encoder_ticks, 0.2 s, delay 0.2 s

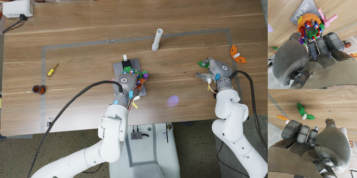R joints -63 -44 -12 -126 -47 -55 34, 530 -316 99, 18 13 -98, -73 68 -5, 39, tips -58 -136 237, -56 -183 235, -27 -142 136, -6 -143 132, 16 -145 128. L joints 33 36 57 -130 68 55 -57, 477 4 132, -2 -18 -98, 99 16 -5, 14, tips -45 157 223, -44 180 225, -21 153 128, -1 156 123, 20 157 118. Camera 347 29 888, 16 -2 -99, -11 -99 0
1327,1544,1906,615,1511,1419,2430,39,-58,-136,237,-56,-183,235,-27,-142,136,-6,-143,132,16,-145,128,2419,2456,2700,569,2819,2673,1402,14,-45,157,223,-44,180,225,-21,153,128,-1,156,123,20,157,118

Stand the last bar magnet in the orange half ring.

1312,1567,1964,681,1550,1449,2384,42,-58,-137,237,-56,-183,235,-27,-142,136,-6,-143,132,16,-145,128,2407,2464,2711,567,2805,2682,1410,0,-45,157,223,-44,180,225,-21,153,128,-1,156,123,20,157,118
